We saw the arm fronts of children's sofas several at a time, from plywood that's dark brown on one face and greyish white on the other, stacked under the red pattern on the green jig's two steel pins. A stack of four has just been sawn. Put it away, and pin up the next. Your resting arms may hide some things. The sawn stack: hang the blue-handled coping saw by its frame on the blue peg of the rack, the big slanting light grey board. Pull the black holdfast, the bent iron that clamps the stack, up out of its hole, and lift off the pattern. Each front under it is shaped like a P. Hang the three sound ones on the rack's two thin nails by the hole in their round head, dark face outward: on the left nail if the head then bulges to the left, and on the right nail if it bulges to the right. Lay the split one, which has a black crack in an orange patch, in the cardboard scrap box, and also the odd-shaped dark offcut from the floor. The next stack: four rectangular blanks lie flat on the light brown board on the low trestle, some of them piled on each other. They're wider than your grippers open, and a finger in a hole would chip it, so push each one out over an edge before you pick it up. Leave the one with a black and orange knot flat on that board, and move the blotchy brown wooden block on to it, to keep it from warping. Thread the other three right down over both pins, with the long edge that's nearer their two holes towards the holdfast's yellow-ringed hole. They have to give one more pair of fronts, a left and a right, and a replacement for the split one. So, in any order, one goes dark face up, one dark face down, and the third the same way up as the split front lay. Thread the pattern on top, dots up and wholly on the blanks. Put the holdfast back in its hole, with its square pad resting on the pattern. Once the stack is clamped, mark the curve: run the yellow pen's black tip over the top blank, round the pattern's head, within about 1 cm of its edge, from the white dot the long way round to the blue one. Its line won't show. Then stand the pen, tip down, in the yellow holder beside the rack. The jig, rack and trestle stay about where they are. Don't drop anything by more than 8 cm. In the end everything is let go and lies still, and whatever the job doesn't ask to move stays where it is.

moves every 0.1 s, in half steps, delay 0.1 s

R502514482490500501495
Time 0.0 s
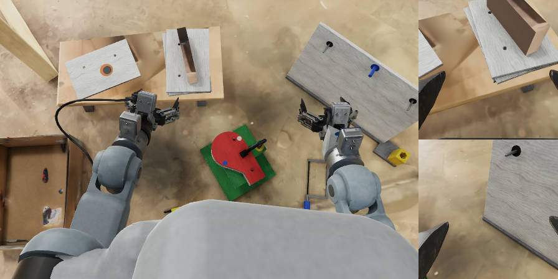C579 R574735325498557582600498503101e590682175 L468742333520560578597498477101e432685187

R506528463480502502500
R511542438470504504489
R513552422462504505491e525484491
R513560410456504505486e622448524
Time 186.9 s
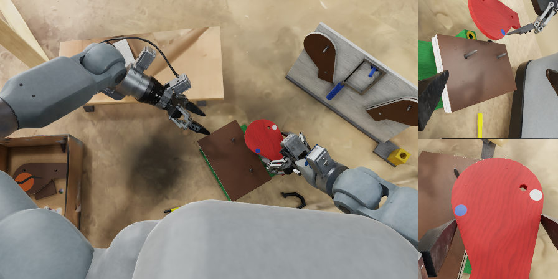C579 R537747293453575547569498572086e640648216 L502734306579552466515430430099e392645277

R406488421498488502490 L502496502
R437498441500492502490
R455498457498494502490
R484500482 Le501488508
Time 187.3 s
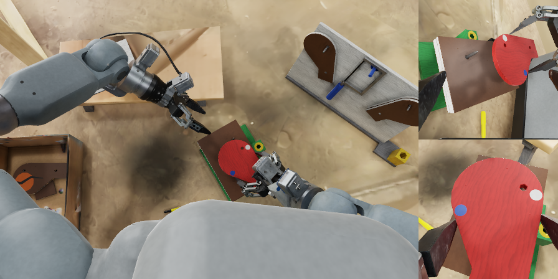C579 R523746280449575542564500577086e638653216 L502733306578552466515431429100e393644278

R493498495 Le501488508
hold
hold
hold
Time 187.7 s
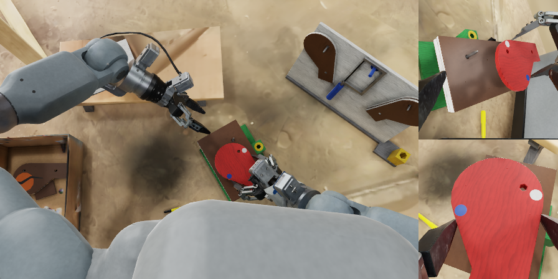C579 R522746280449575542563500577086e637654216 L502733307578552466515431429100e393643278

hold
hold
hold
hold
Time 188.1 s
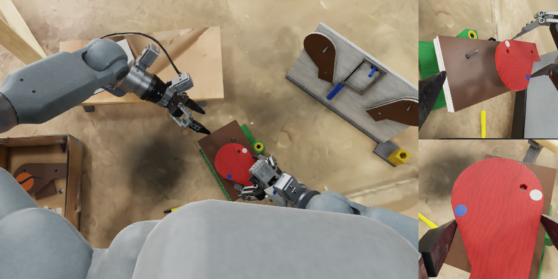C579 R522746280449575542564500577086e637655216 L502733306578552466515431429100e393643278

R496504517
R492508533
R490510548
R492512549
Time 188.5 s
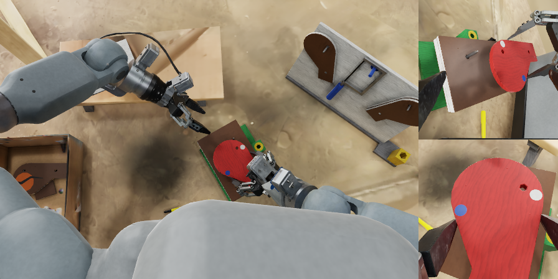C579 R521747284449575542563500577086e636657218 L502733306578552466515431429100e393643279

R493510539502498500490
R497510529
R500514516
R501518508
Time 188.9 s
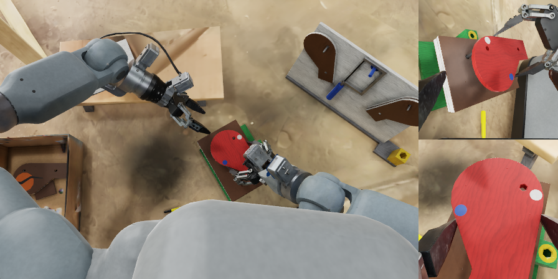C579 R519749290449575542563499578086e634660221 L502733306578552466515431429100e393643279

R500512504
R500504502e501496510
R498500500e503496510
hold
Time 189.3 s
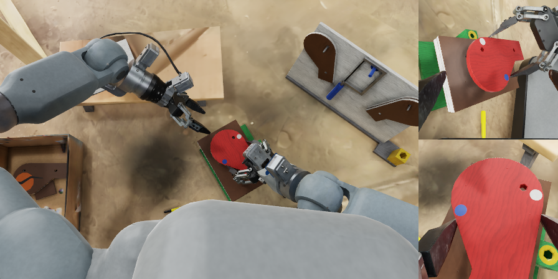C579 R519751290449575542563499578086e633661222 L502733306578552466515431429100e393643279

hold
hold
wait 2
R502504502
R504508502
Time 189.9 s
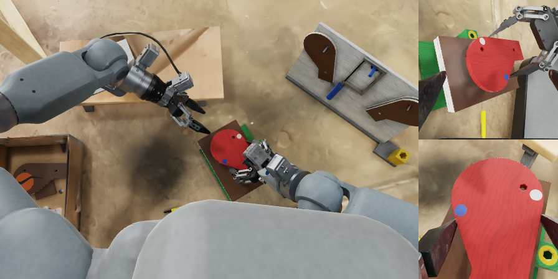C579 R520751291449575542563499578086e633660222 L502733306578552466515431429100e393643279

R502512500
R500516498
R496516497
R498520496
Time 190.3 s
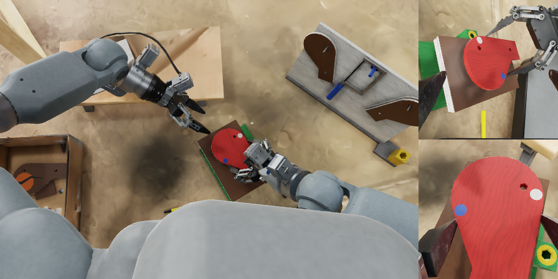C579 R520752291448574543563499578086e633661222 L502733306578552466515431429100e393643279

R500526496
R503532496
R505538491
R507544489
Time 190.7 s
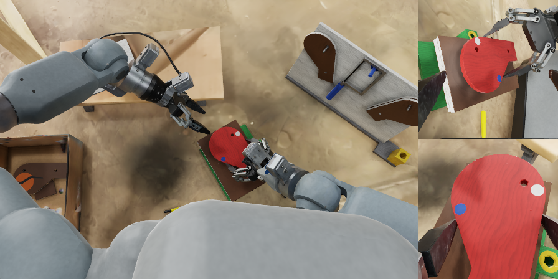C579 R520757291449574543563499578066e632662222 L502733306578552466515431429100e393643279

R501524494498500500460
R498508496500500500460
R500504496500500500460
R502504498500500498468
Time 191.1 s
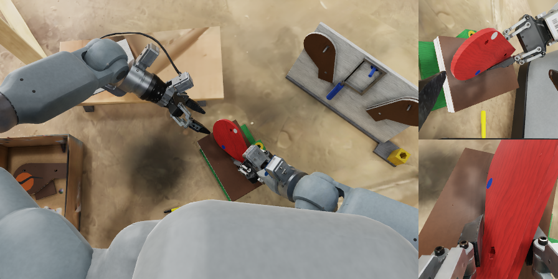C579 R519759291448574543563499578016e631663222 L502733306578552466515431429100e393643279

R504506500500500498484
R511504509502502498490
R511504509502502498490
R511504509502502498490e503496510
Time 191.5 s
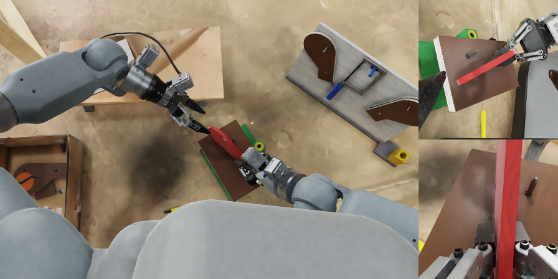C579 R518759289447574542562501578010e631663223 L502733306578552466515431429100e393643279

R511504509e503496510
R511504509
R511504509
R511504509
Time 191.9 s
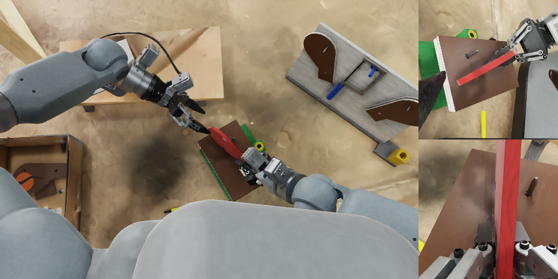C579 R518759289447574542562501578010e631663223 L502733306578552466515431429100e393643279

R511504509
R511492509
R511480509
R509472509
R506466513
R504464516
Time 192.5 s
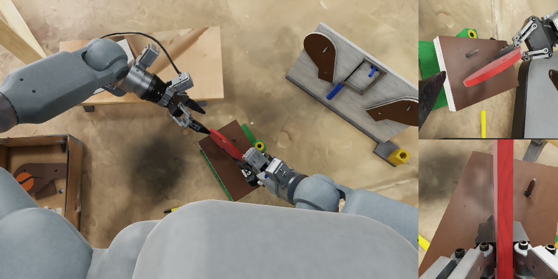C579 R520754290448574542563500578008e633661223 L502733306578552466515431429100e393643279

R505466511502500498493
R495468489498498500493
R496468484500500502493
R502476466
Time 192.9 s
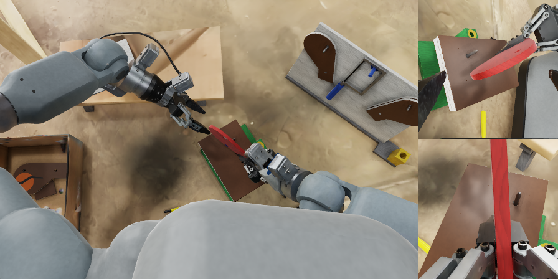C579 R521749290449575543563498577008e635658222 L502733307578552466515431429100e393643279

R504482447
R503486443
R502486447496500500493
R498490468
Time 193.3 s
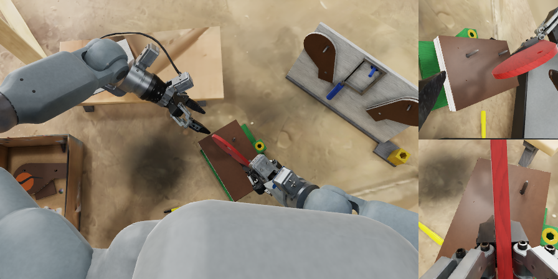C579 R523746282450575543564498577008e637654219 L502733307578552466515431429100e393643279

R492494483
R493498493
R495500493
R495500495
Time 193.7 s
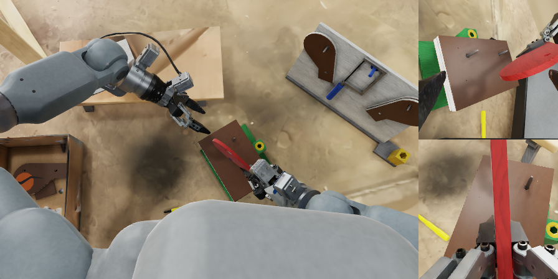C579 R523746280450575543564499577008e638653218 L502733307578552466515431429100e393643279

R496500497
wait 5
R502498500493502509493 L504490498510508501500
R502498502484504516493 L505480495518518502500
R516498512474506521493 L511460493531530504500
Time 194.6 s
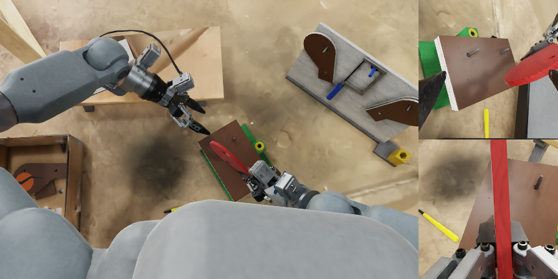C579 R521746278445574537564509576008e638652218 L502732306575555465511436424100e393641280

R514494516467508528493 L513452490539538507500
R515494524463508531493 L521440487549548506500
R509494525462506533493 L520442485555554507500
R502494530462504535493 L524450483557556507500
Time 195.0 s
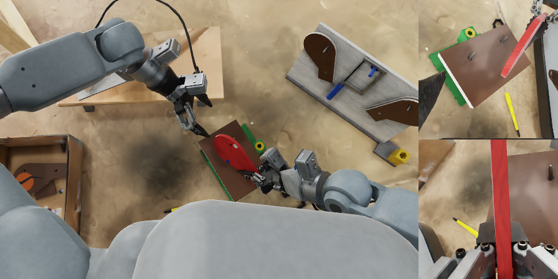C579 R520743278428566519560546565008e639650220 L504723305559573465487466407100e393633284

R491494527460502537493 L526462481558558509500
R487494530462500539493 L525480477556558509500
R488494534462498539493 L526490479555556507500
R490494535460496539493 L519500478545548507500
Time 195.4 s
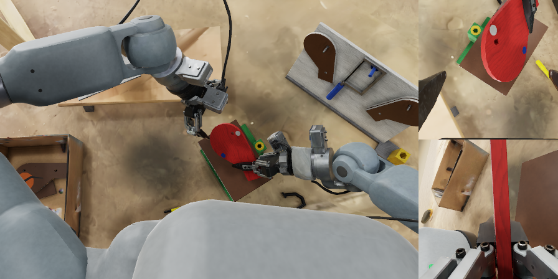C579 R515739281410544500539579547008e634657227 L508720304541589480450504414100e397626290

R492492535460494539493 L516500480535540506500
R498496532466494532493 L510502487525528505500
R500498532469494528493 L509500489518518502500
R503500526478496521493 L503502494508508501500
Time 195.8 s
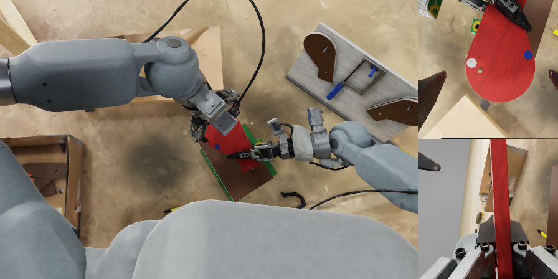C579 R512734286402515486511596525008e626666238 L510720303535593491432518429100e400623294

R504504520485498512493e478504549 L501500492
R507506509493500505493e494492533
R504506503
R502504502
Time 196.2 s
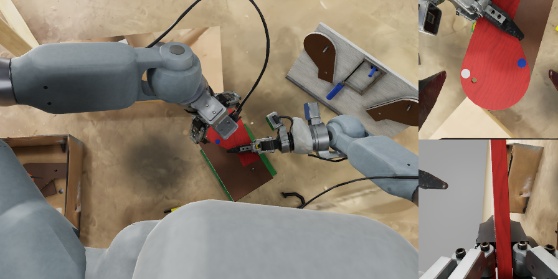C579 R512735288402508485505598519008e622668244 L511720302534593491432518429100e400623294

R502500504
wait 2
L506518497
L514538496
L517552494
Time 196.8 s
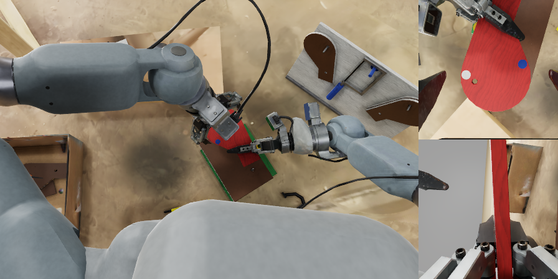C579 R512735288402508485505598519008e622668244 L513724301534593491431519430100e402625295

L515552494500498500500
L511540495
L505528495
L506522499
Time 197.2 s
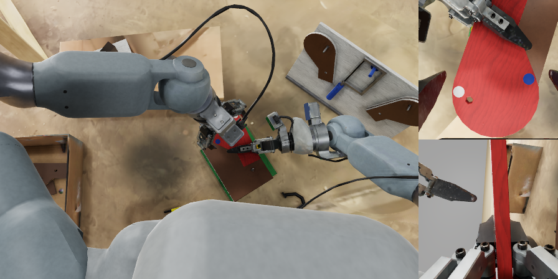C579 R513735288402508485505598519008e622668244 L515731300535593491432519429100e406629297

L506522499
L506524499
L506524499
L502516500
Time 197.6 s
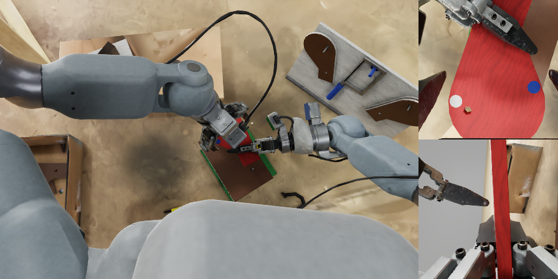C579 R513735288402508485505598519008e622668244 L516735300535593491432519429100e407631297

L500506500
L498502502500498498460
L498502502500498498460
L498502502500500500460
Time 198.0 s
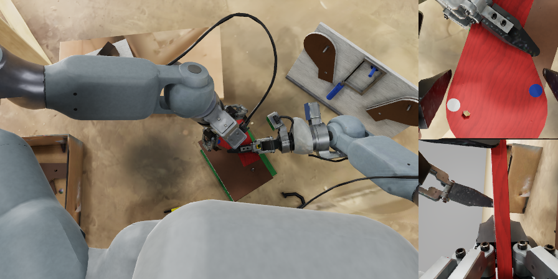C579 R513735288402509485506598519008e622668244 L517735300535593492432519429084e407632297

L498502500498500500460
L498502500498500500460
L498502498500500500460
hold
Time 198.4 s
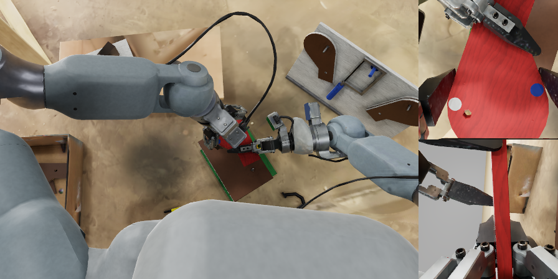C579 R513735288402509485506598519008e622668244 L517735300536593491432519429084e407632297

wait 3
R498500500500500500524
R500500500500500500524
R500500500500500500519
R500502500500498500505 L505496505
L505496505
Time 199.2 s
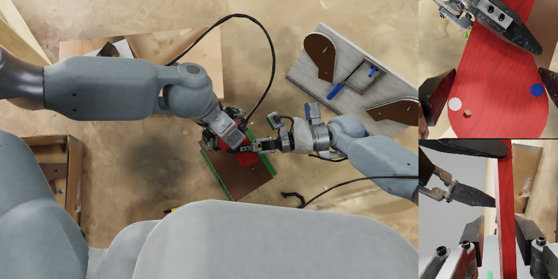C579 R513735289402508485505598519030e622668244 L516736299535593491432518429084e407632297

R498502498 L504498503
R497502494 L502498502
R498502496
hold
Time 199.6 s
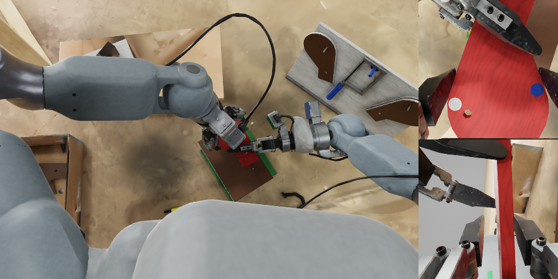C579 R513735289402508484505598519030e622668245 L516736300535593491432519429084e407632297

hold
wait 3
R525498503
R549496508
R574496515
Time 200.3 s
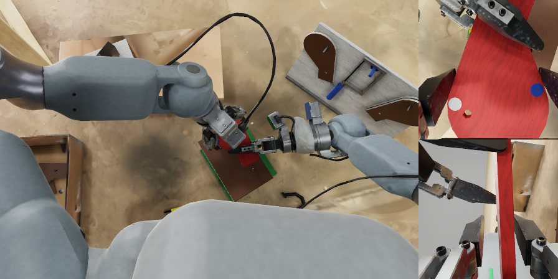C579 R517734289402508483504598519030e623666245 L516736300535593491432519429084e407632297

R585496518e528462513
R587496516503502496500e530456513
R588496514507502493500
R559492503524500483512
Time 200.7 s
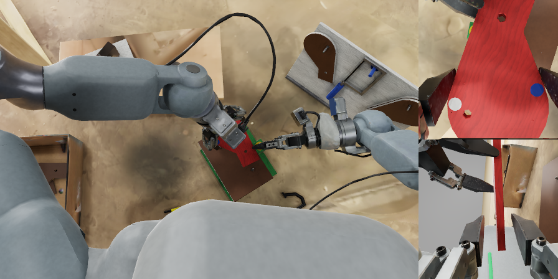C579 R535734291402513485509597524032e630657244 L516736300535593491432519429084e407632297

R531494492541498475512
R510478485555496469523 L498514498492496503490
R508476479562494464517 L495528495486492504490
R505470473568492464526 L489544495481488506490
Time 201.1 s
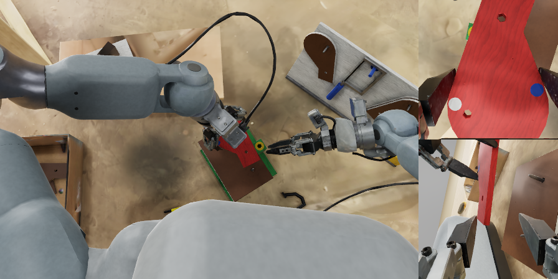C579 R540735289409540492529579554054e639645235 L516738299535593488434515427084e408633297

R498470470570494465518 L485552492477488507490
R491472461571494467522 L488544497483490506490
R487478455569494470514 L488534499487492506490
R480484448569492474515 L494518497492496503490
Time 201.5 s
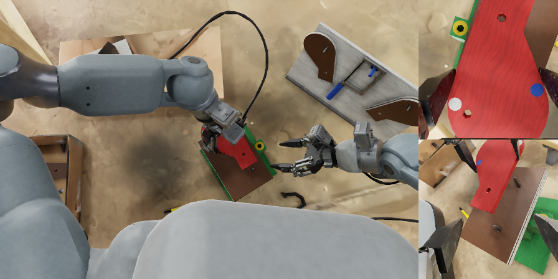C579 R543733284425563521543521588083e646629220 L514746298532592478439503421084e411637298

R479490442570492476509 L496508500
R476494438568494480511 L498502498
R476498438566494482507 L498502498
R481504444553496486508 L498504498
